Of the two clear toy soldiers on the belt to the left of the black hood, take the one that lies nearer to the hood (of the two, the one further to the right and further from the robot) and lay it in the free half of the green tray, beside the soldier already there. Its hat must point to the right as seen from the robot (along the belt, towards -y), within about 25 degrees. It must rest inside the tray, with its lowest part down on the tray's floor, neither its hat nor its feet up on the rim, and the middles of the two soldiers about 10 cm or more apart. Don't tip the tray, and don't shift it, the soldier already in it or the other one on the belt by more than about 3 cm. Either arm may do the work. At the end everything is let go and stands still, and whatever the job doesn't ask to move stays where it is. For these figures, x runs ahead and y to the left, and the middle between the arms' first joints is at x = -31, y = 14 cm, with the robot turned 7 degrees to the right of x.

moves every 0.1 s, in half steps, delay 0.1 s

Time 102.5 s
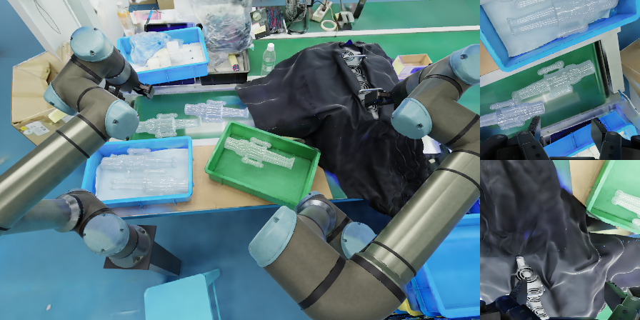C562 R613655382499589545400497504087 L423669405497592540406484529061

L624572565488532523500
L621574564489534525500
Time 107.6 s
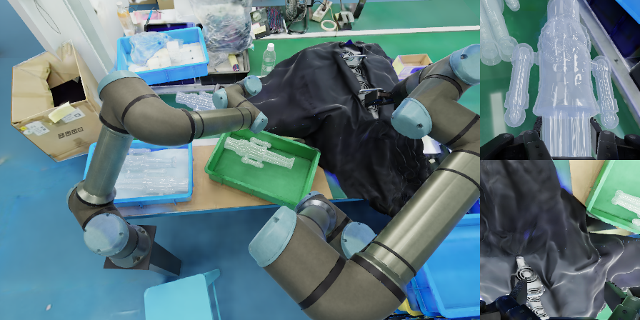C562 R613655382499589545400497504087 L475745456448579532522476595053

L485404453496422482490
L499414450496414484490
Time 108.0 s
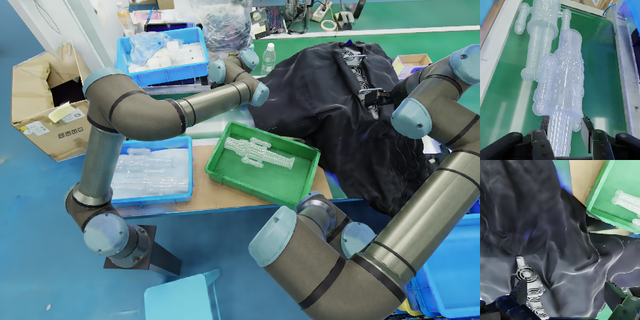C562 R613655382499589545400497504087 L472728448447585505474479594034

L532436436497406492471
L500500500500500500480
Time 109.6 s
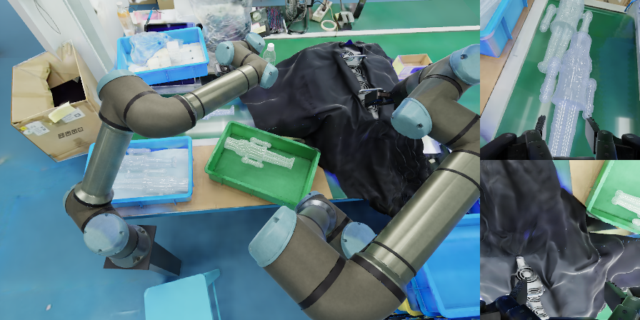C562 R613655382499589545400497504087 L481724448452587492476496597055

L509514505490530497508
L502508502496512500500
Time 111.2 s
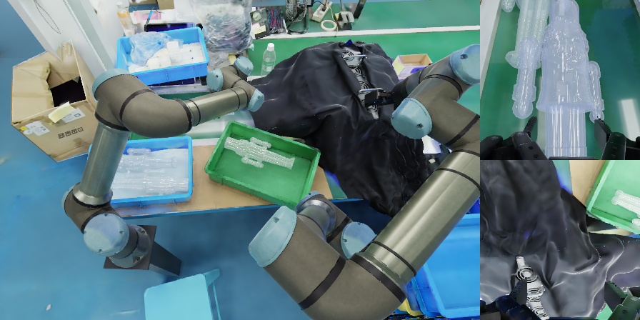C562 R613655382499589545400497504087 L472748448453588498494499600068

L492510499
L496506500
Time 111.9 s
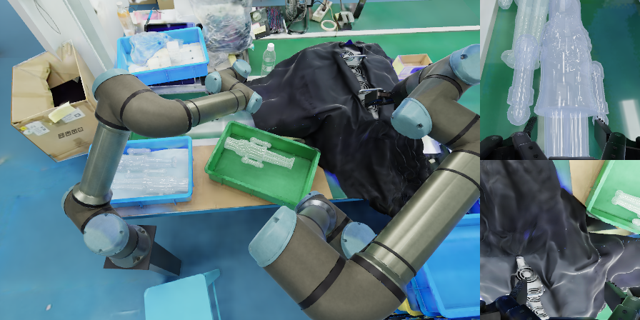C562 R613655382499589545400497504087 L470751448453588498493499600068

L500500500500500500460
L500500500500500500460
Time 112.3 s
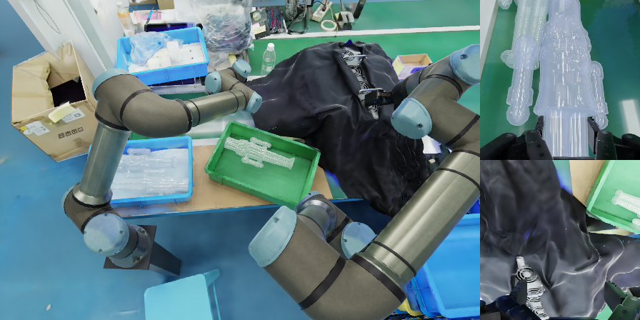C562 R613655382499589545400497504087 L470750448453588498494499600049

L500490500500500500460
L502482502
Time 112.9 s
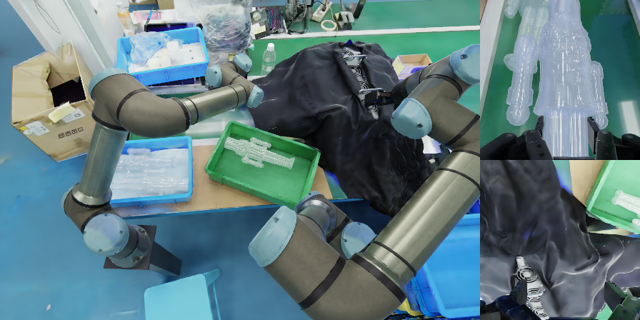C562 R613655382499589545400497504087 L471741448453588497493499600049

L528382461504444500490
L531402450506420501490
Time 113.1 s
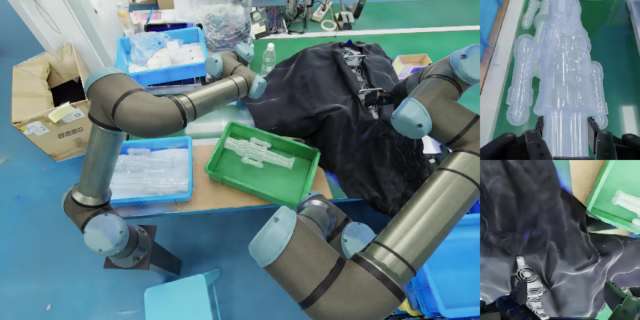C562 R613655382499589545400497504087 L473730446454588493483499598049

L536428440506404501490
L533444436504404502490
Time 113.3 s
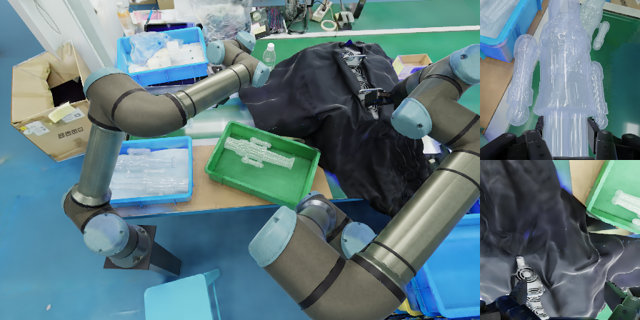C562 R613655382499589545400497504087 L476721441457589483457497590049

L537454430504404502490
L538458426504402504490
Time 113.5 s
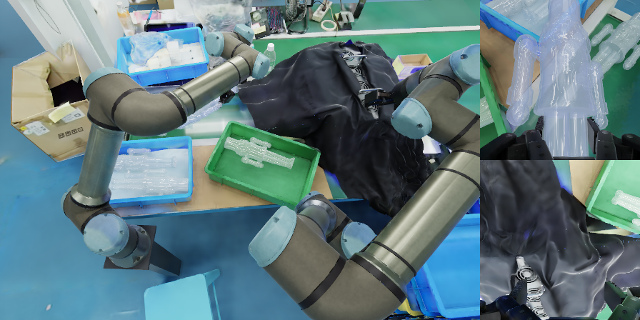C562 R613655382499589545400497504087 L479717435464589471431495572049

L542460419504402504490
L541466415502402504490
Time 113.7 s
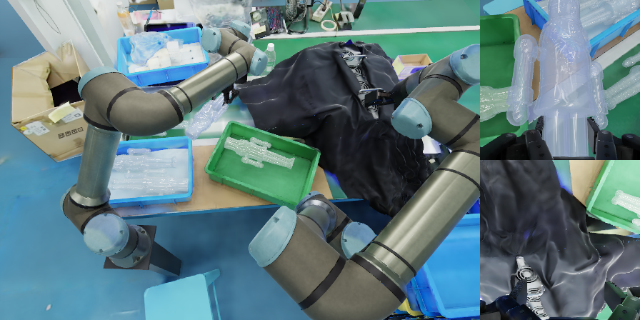C562 R613655382499589545400497504087 L483713428473589462412493547049

L545470411502404504490
L549474408501404506490
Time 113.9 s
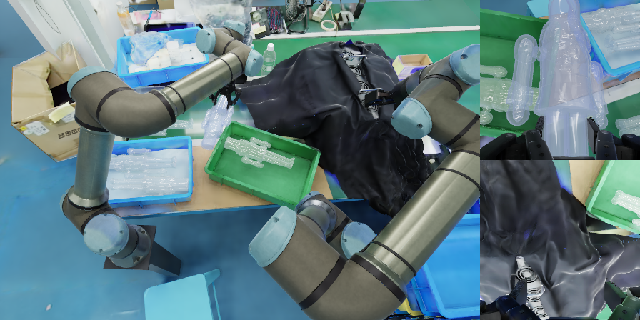C562 R613655382499589545400497504087 L487711420485589456402492517049

L552480402501404506490
L556484398500404504490
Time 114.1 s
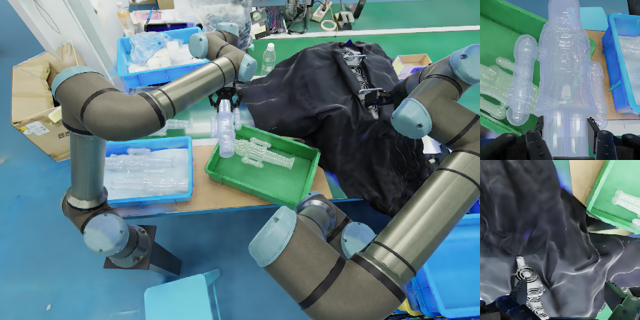C562 R613655382499589545400497504087 L491709411497589454401490486049

L559490389500402504490
L560494385498404504490
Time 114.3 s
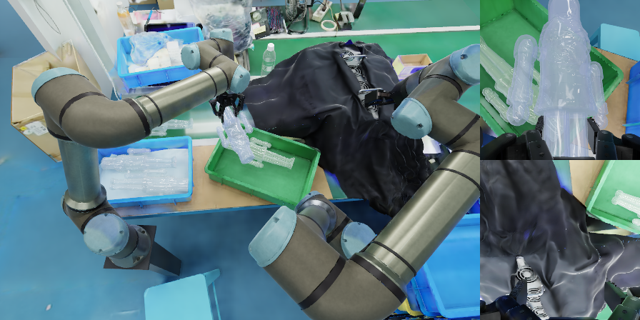C562 R613655382499589545400497504087 L496708402510589455411488457049

L565504376496404504490
L569510370496404502490
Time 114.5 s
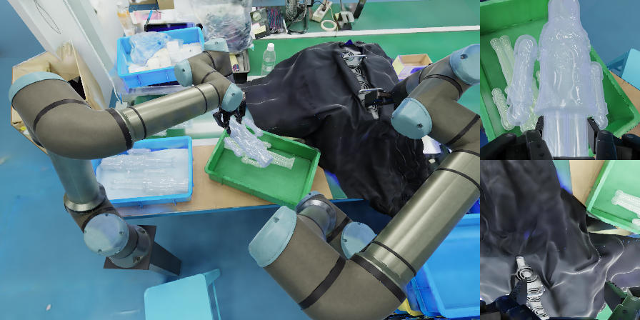C562 R613655382499589545400497504087 L502708391522589460429486431049

L567520374496418502490
L562526381498434500490
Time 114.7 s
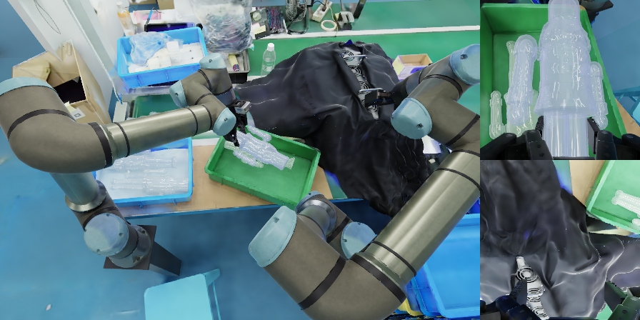C562 R613655382499589545400497504087 L508710379532589467453485413049

L546526417498466500490
L530520445500486500490
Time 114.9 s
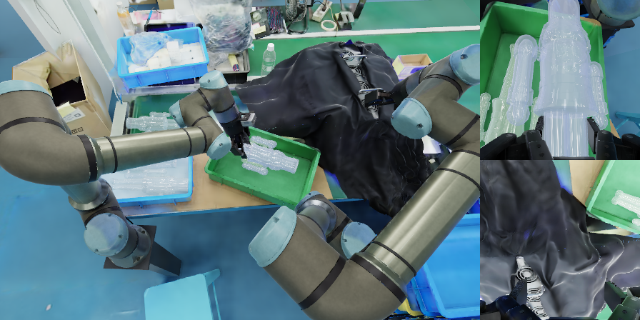C562 R613655382499589545400497504087 L513713369538589473470484406049

L512508479
L505504489
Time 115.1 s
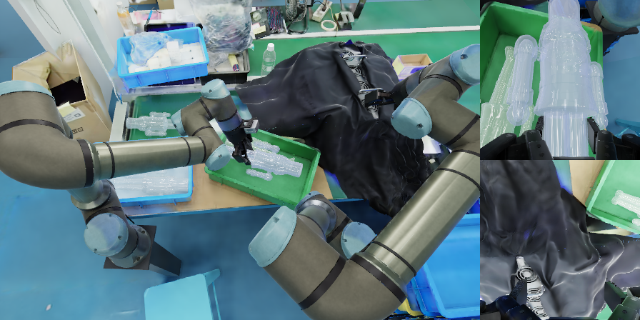C562 R613655382499589545400497504087 L516714365538589474473484405049

hold
hold
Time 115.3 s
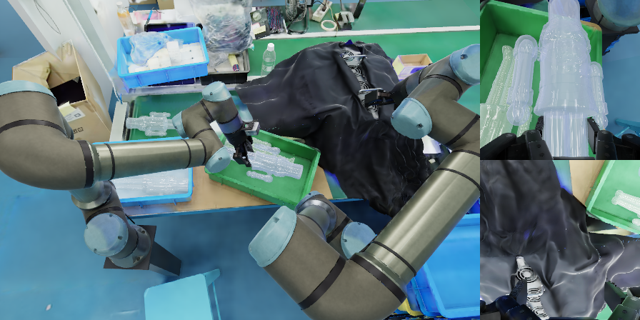C562 R613655382499589545400497504087 L516715364538589474473484405049

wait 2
L502508498
L502520496500502498490
L502554496
L502580496
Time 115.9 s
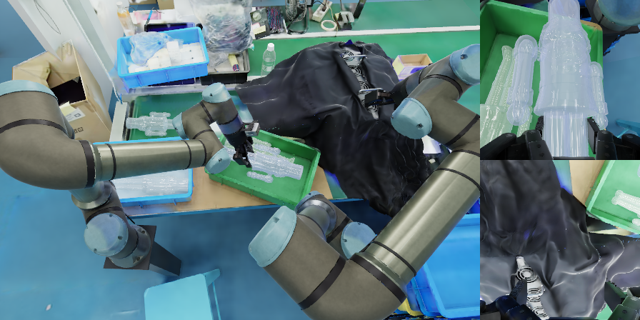C562 R613655382499589545400497504087 L516717364539588474472484405049

L500598496
L499596494
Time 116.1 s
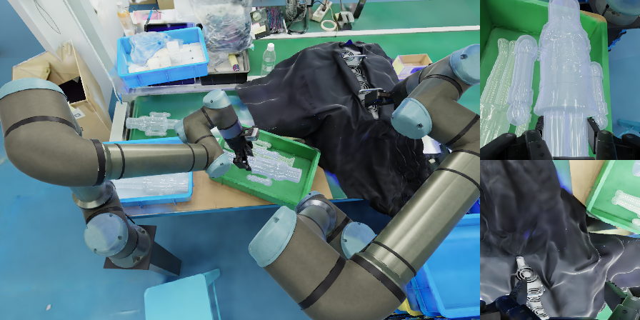C562 R613655382499589545400497504087 L516725364539588474472484405049

L497588494
L498580496
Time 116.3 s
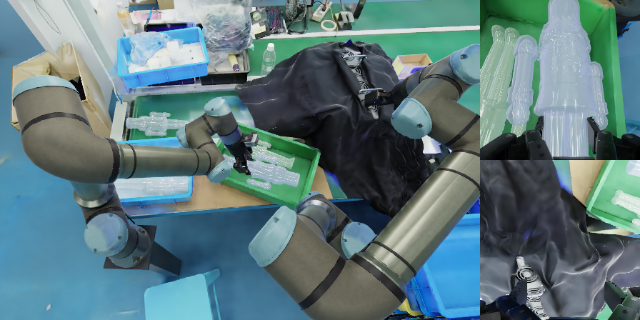C562 R613655382499589545400497504087 L516733363539588474472484405049

L498564496
L500554498
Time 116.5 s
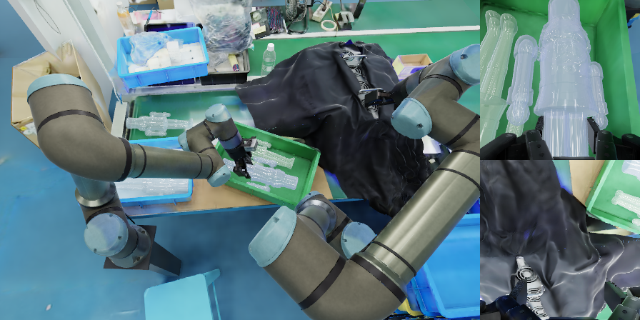C562 R613655382499589545400497504087 L516740363539588474472484405049

L500536498
L500526498
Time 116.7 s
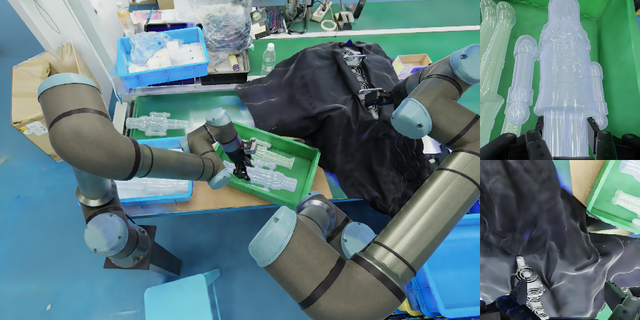C562 R613655382499589545400497504087 L516744363539588474472484405049

L498512498
L498508498
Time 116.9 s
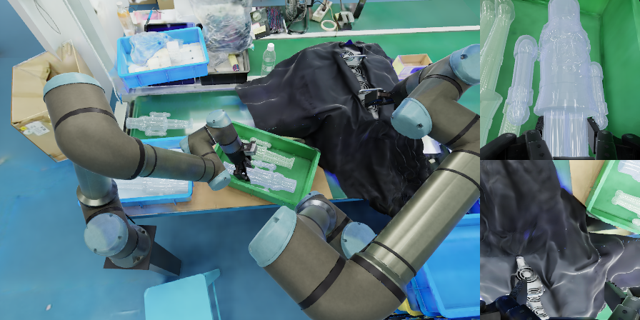C562 R613655382499589545400497504087 L516746363539588474472484405049

L498504500
hold
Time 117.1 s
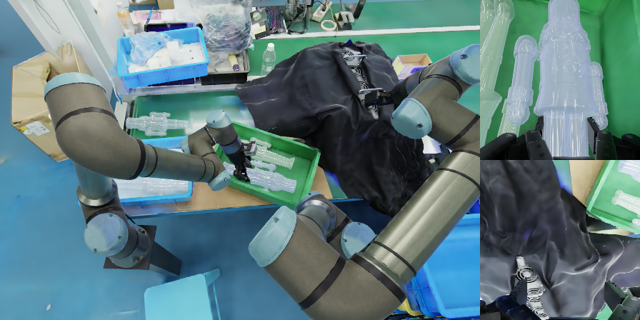C562 R613655382499589545400497504087 L516746363539588474472484405049

L500502500498500500514
L500502498498500500512
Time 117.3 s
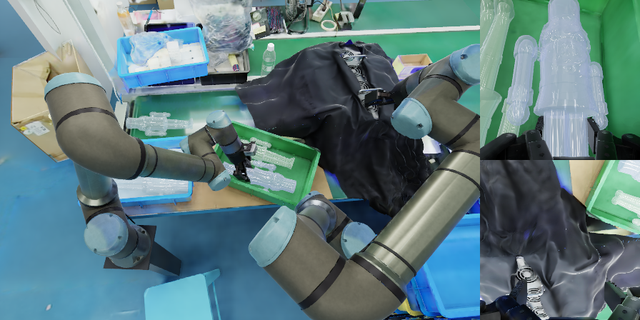C562 R613655382499589545400497504087 L516746363539588474472484405049

L498496500498500500512
L494492503500500500507
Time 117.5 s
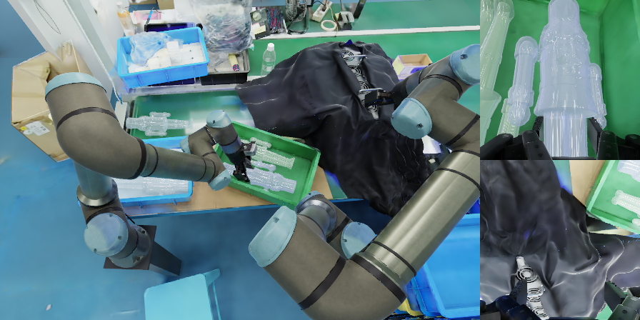C562 R613655382499589545400497504087 L516746363539588473472484405058

L487474507
L481456514
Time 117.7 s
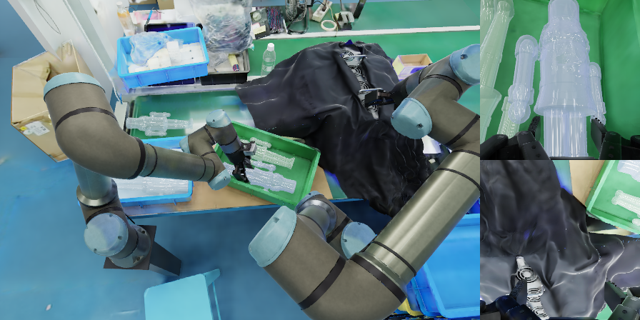C562 R613655382499589545400497504087 L516746363539588473472483405061

L472428519
L468412523
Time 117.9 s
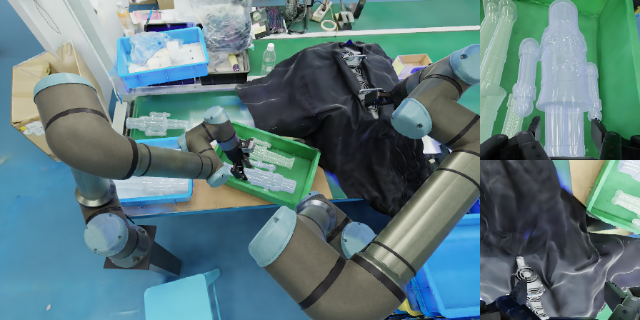C562 R613655382499589545400497504087 L513741364539588473472483405061

L464388524
L465376526
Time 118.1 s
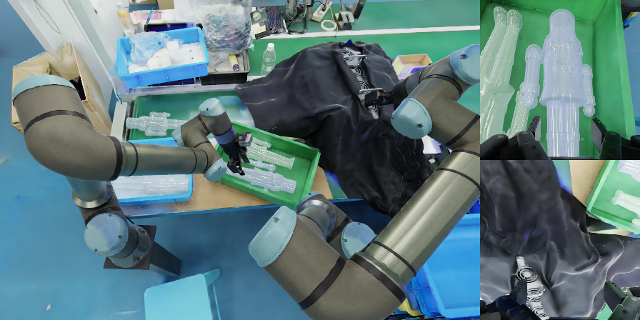C562 R613655382499589545400497504087 L510733366539588473472483405061

L470378521
L478390516
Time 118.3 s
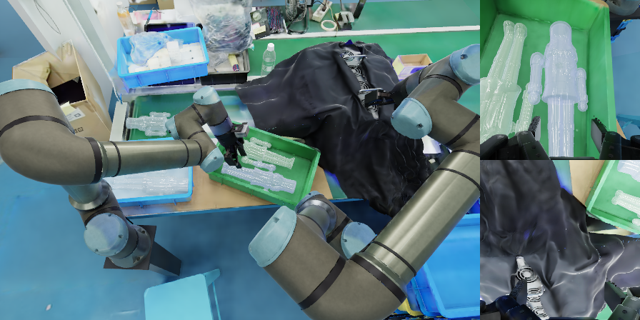C562 R613655382499589545400497504087 L507722369539588473472483405061

L489436507
L496472502
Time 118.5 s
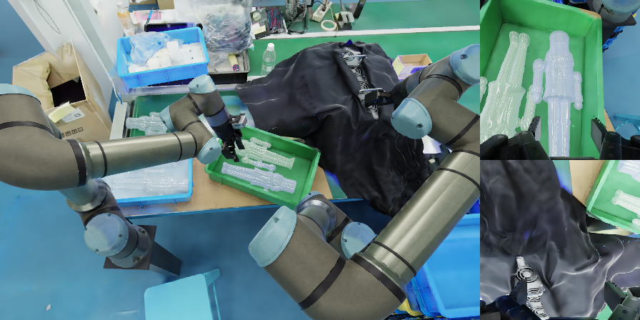C562 R613655382499589545400497504087 L505713370539588473472483405061

hold
hold
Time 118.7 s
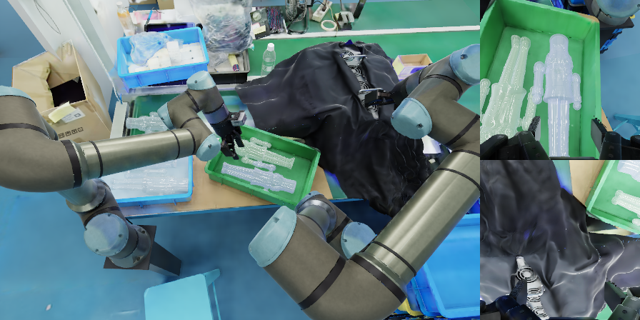C562 R613655382499589545400497504087 L505711370539588473472484405061

L489496509500512500507
L478494516502524500507
L450488543502556498507
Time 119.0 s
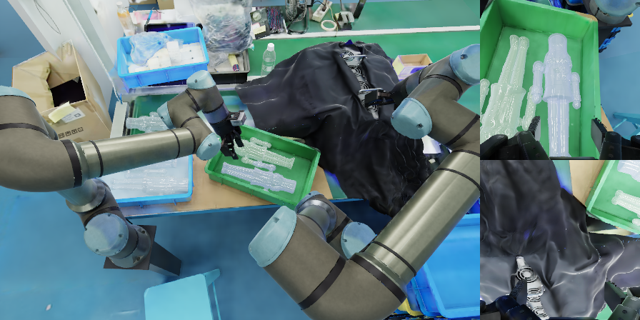C562 R613655382499589545400497504087 L504710371538588472468484407064

L428484562504578498500
L412484580504594496500
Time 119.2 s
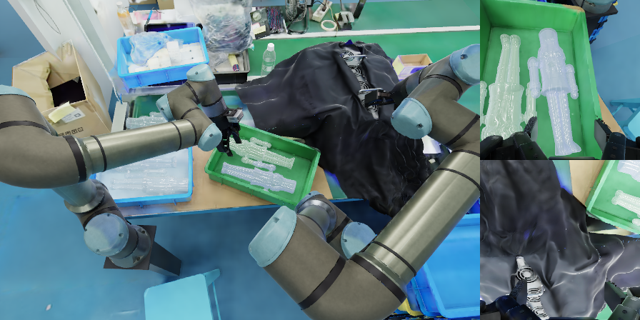C562 R613655382499589545400497504087 L499709375532588466451485414068

L408490578504594496500
L408496580501596494500
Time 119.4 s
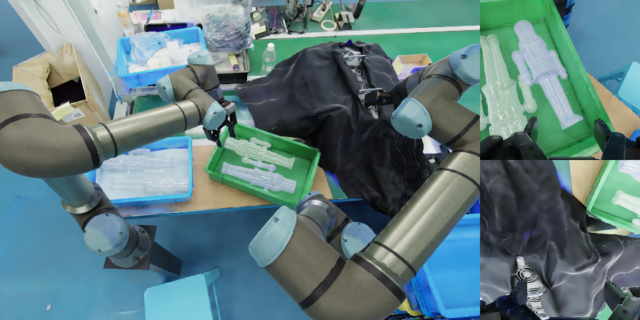C562 R613655382499589545400497504087 L491708382522588459427487433068

L408498580501594494500
L408506582499594494500
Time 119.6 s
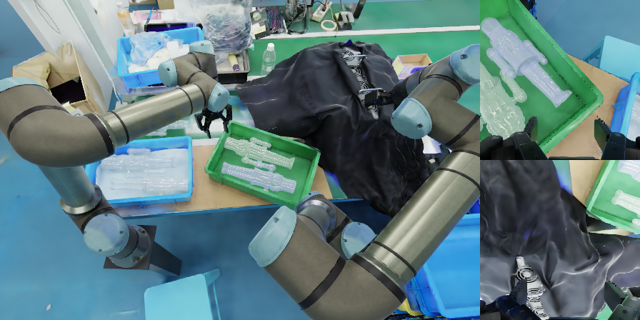C562 R613655382499589545400497504087 L482707390510588454410489458068

L406510582500594496500
L410516580500596496500
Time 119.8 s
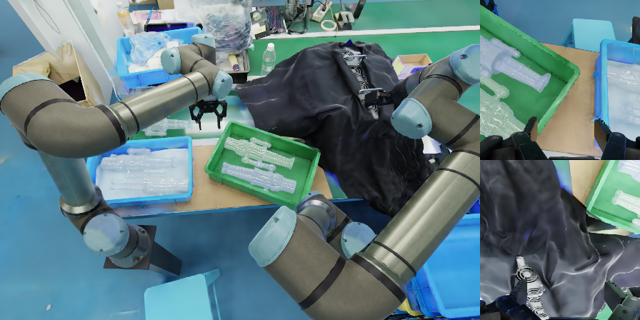C562 R613655382499589545400497504087 L474708397498588453401490487068

L410518580499596494500
L416526577497594494500
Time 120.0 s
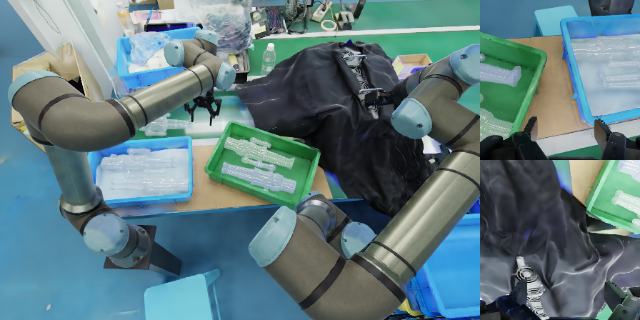C562 R613655382499589545400497504087 L465709405484589456402492518068

L417530575496594496500
L423536570496594496500
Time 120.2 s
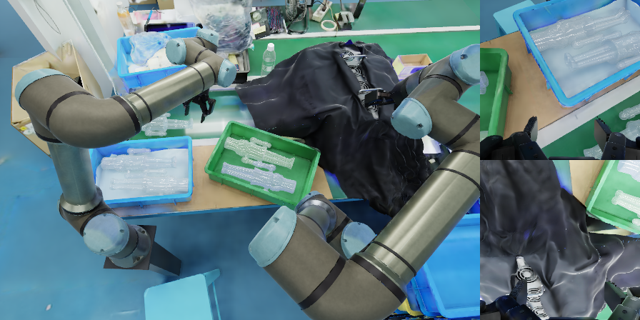C562 R613655382499589545400497504087 L458712412474589462412494547068

L427538568496594496500
L432546561496594498500
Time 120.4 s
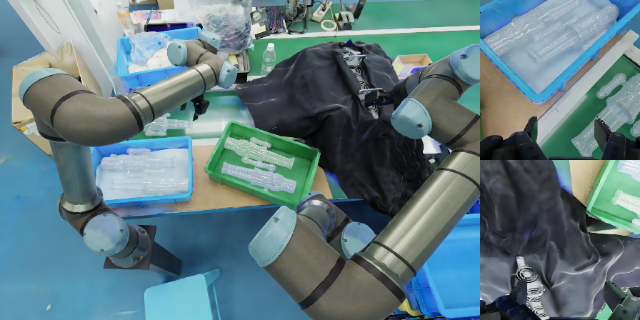C562 R613655382499589545400497504087 L451715419464589470430496571068

L438550557496594498500
L450548545496586498500
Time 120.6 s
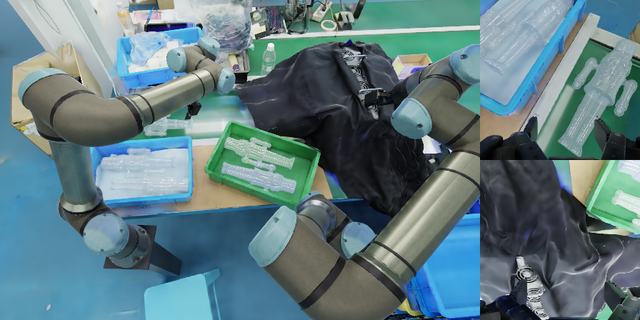C562 R613655382499589545400497504087 L444720424457588481455497589068

L462546536494578499500
L476532523496554500500
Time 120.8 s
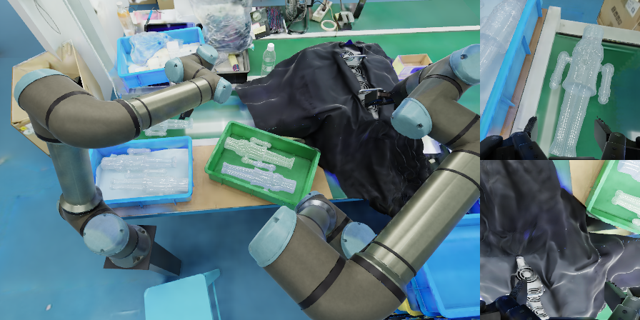C562 R613655382499589545400497504087 L440724429454588492481499598068

L486522516498536500500
L495508507500514500500
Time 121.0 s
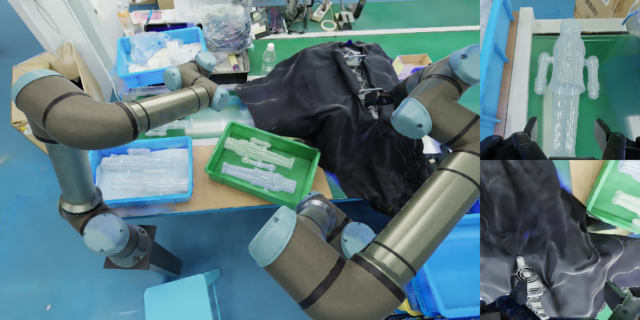C562 R613655382499589545400497504087 L438727431453588499498500600068

L498502502500506500500
hold
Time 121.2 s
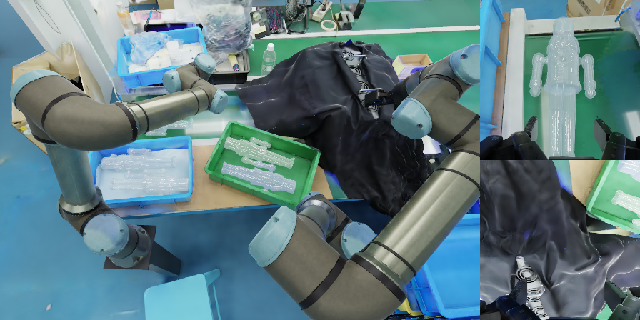C562 R613655382499589545400497504087 L437728431453588501502500600068

hold
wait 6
L494514499
